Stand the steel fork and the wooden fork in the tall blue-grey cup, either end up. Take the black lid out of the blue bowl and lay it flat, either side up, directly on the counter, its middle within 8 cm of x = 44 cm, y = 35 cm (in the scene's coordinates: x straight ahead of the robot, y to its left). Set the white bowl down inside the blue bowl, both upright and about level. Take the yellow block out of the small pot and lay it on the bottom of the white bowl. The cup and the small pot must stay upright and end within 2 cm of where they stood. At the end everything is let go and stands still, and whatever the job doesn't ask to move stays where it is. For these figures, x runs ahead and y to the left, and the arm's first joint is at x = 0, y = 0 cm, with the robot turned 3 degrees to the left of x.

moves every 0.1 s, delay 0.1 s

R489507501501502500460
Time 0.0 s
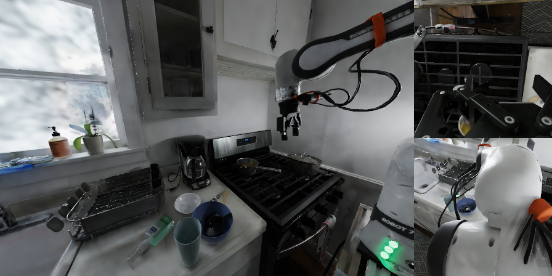C512 R594534377514599494412509453089e665459293

R478515501502503501460
R466523502503505501460
R458528501503506502460
R456531501502507502467
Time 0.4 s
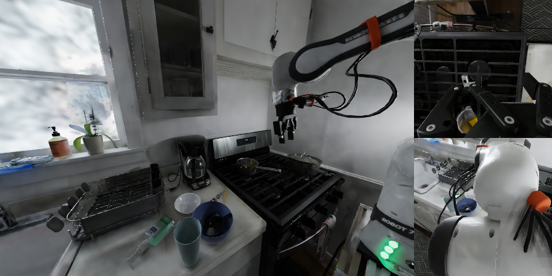C512 R588537378514599496411510455061e662457295

R456532501502507502477
R456531501502508502486
R456530501503508502500
R455530502503508502500
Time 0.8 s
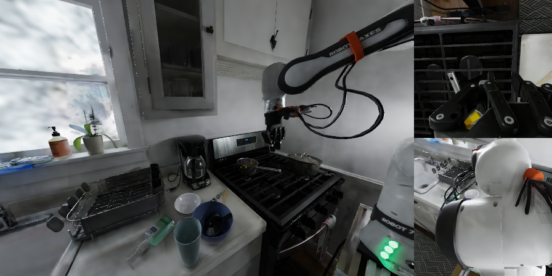C512 R577546378513599498409511460032e656455301

R454529502503509503500
R454528503503509503500
R455529505503509502500
R456529506503509502500
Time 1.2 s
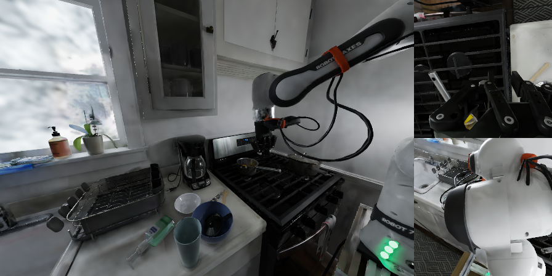C512 R564555378511599500406510468032e649453308

R457530508504509501500
R458531509504509501500
R458532509505509501500
R458532509505509502500
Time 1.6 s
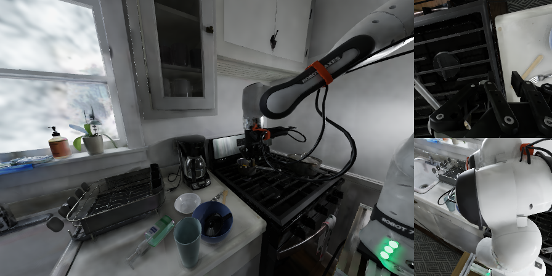C512 R553564378509600503403509476032e641452318

R458533509505509502500
R458533508505510502500
R458534508505510502500
R459536507505510502500
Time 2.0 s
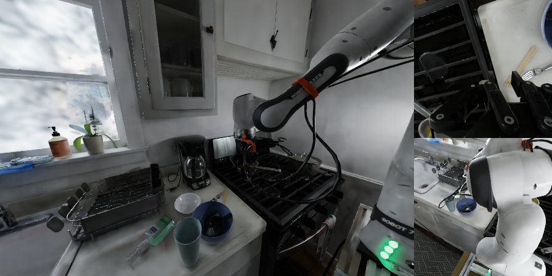C512 R542574379508599507402509485032e633454329

R459537507505511503500
R459538505505511503500
R460540504505512503500
R461541504506513503500
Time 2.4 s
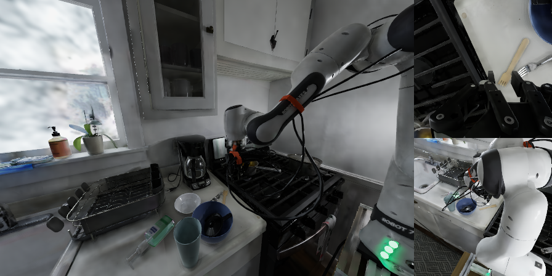C512 R532585381508599512400508496032e625458340

R463542505506513504500
R467542505506513504500
R473539505506513504500
R478534505506512503500
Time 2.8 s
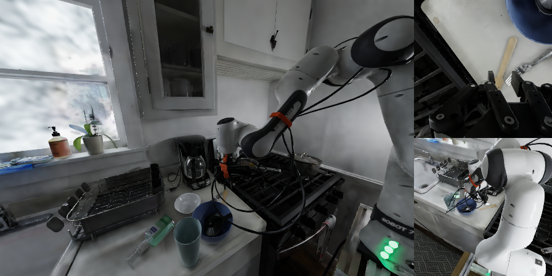C512 R523597381507598516401506509032e615465349

R482528505506510503500
R484521505505508503500
R487516505505506503500
R490513505504505502500
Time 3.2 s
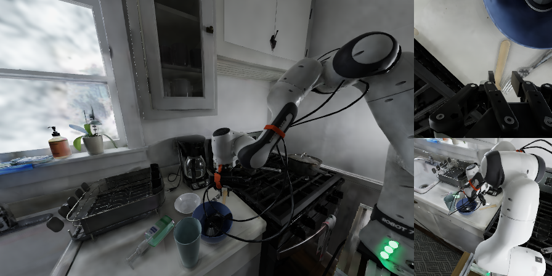C512 R520605381508598520402504519032e609470352

R492511505504505502500
R494510505504505502500
R494510504504504502500
R494510504504504502500
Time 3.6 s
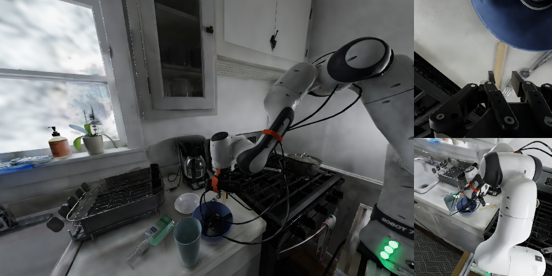C512 R518609382508597522403503524032e606472353

R494509503503503502500
R495507503503502502500
R495504503502501502500
R496502504
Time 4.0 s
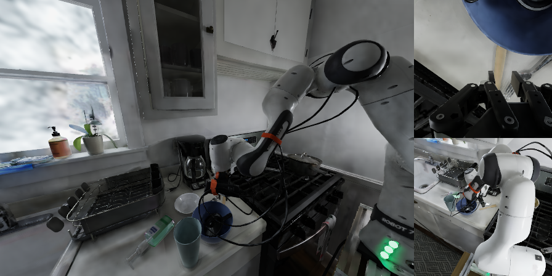C512 R518611381509597523404502527032e604474353

R496500504
R496500504
R496500503
R497500502
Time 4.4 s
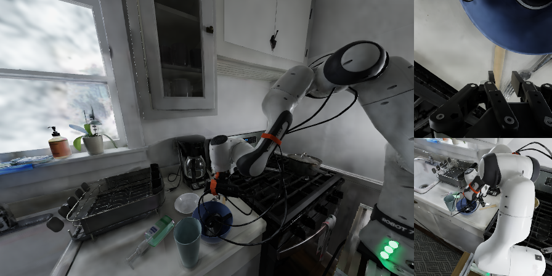C512 R518611382508597524404501527032e604474353

R498501501
hold
hold
hold
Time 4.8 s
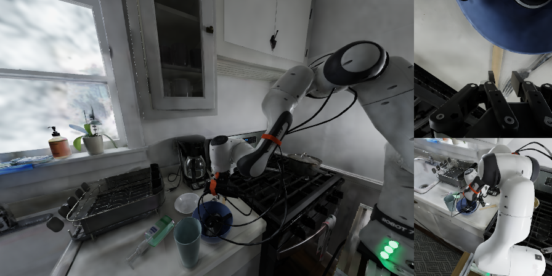C512 R517612382507597525404500527032e604474353

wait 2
R501502500
R501506499
R501506499
R501508499
R501509499
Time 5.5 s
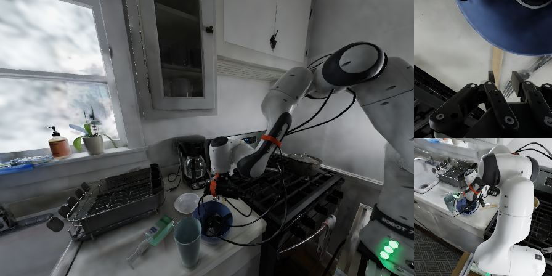C512 R517613382507597525404500527032e603474353

R501508499
R501508499
R501508499
R500507499
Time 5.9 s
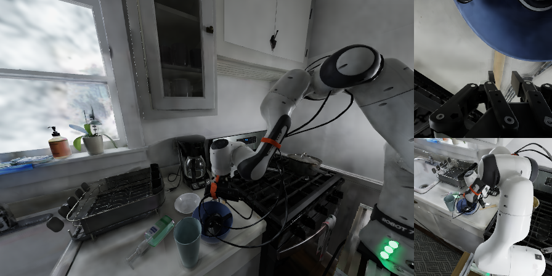C512 R517615382507597525404500527032e602476354

R500508499
R500508499
R500507500
R500508500
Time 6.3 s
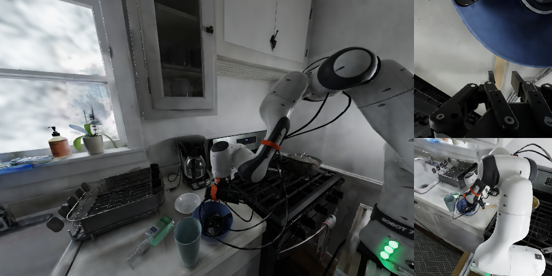C512 R518618382507597525404500527032e601477354

R500508500
R500507500
R500508500
R499508500
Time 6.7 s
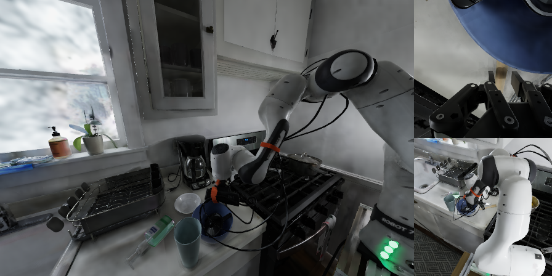C512 R518620382507597525404500527032e600478355

R499507500
R499507500
R499507500
R500508500
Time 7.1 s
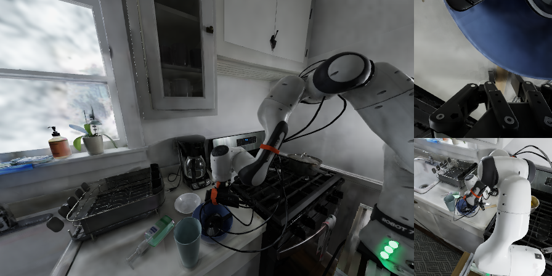C512 R518622382507597525404500527032e599479355

R500510500
R501512499
R501515499
R500500500500500500500
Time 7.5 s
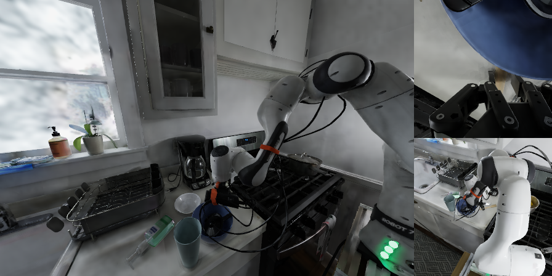C512 R517622382507596526404500527032e599479355

hold
hold
hold
R500500500500500500468
R500500500500500500468
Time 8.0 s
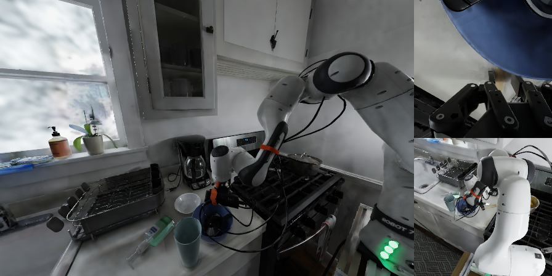C512 R517622382507596526404500527030e599479355

R500500500500500500471
R502498499500500500482
R502498499500500500484
R502498499500500500484
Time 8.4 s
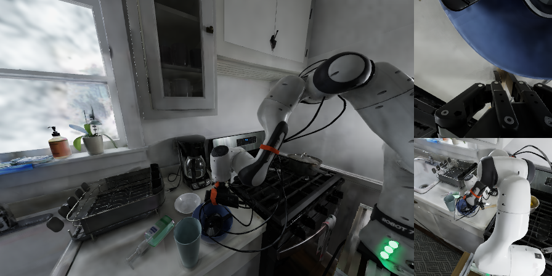C512 R517622382507596526404500527016e600478355

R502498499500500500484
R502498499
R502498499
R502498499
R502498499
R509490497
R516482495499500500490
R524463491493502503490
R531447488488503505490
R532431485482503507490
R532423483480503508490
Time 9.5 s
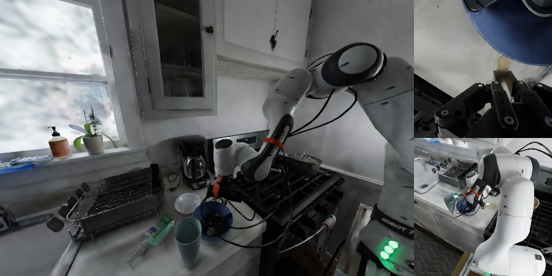C512 R520614380504598519405498530016e606473353

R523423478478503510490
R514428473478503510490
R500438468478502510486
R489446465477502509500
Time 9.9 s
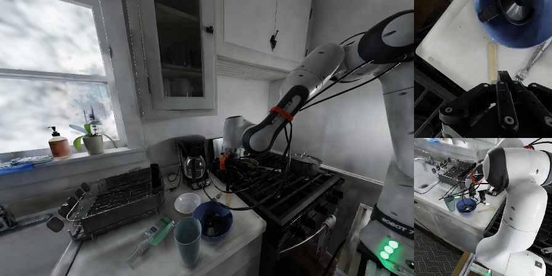C512 R522592375492600496407494536002e621461347

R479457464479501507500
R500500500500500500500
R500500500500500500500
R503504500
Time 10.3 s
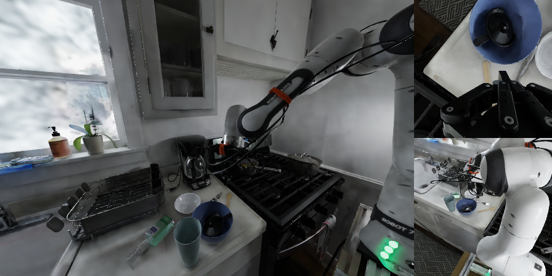C512 R519582370485598485409492540000e625458342

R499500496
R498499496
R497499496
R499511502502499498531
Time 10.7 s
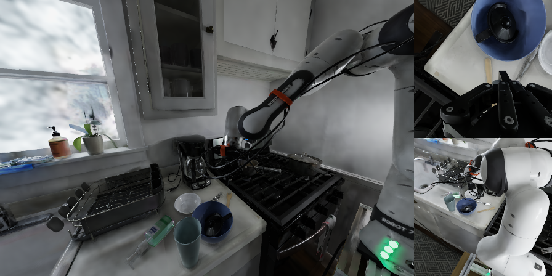C512 R520583370486598486409492540000e625458342

R501522508507498496531
R502536513512497493528
R502545514514497492519
R501547512513497492509
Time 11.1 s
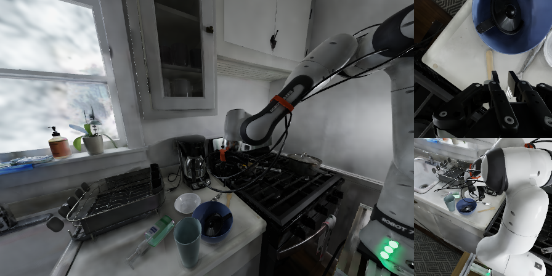C512 R522588373491599494408493538026e623460344

R499547510513496492500
R497543510513497493500
R495538509512497494500
R493532508510498495500
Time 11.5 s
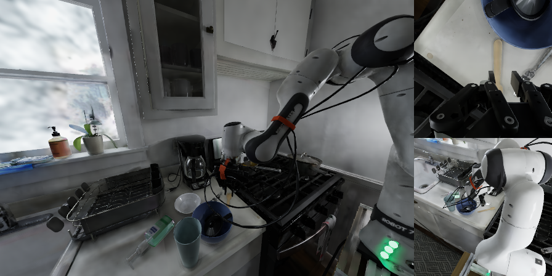C512 R524602376499600508406497533031e616464348

R492522507507498496500
R492518507506499497500
R493516508505499497500
R494515507505499497500
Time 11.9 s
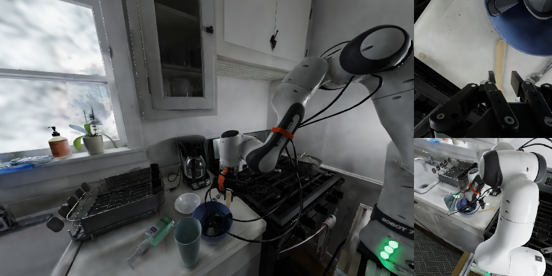C512 R524608376503599515405498532031e610468350

R495515506505499497500
R496514505505499497500
R496513505505499497500
R497513505505499496500
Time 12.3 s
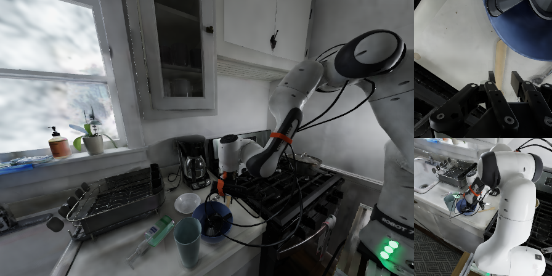C512 R523612377504598519405498531031e607470350

R497511506504499497500
R497508506503500497500
R497505506502500497500
R497503506502500497500
